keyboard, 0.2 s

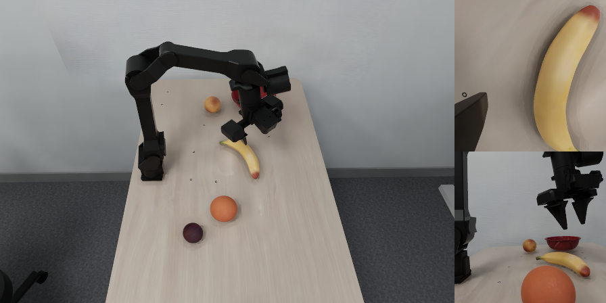R 81 692 663, 15 99 1, -78 13 -62, 74. Camera 821, 0 76 65, 100 0 0

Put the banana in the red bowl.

> a4 f25 w5 k1 e8 j6 x2
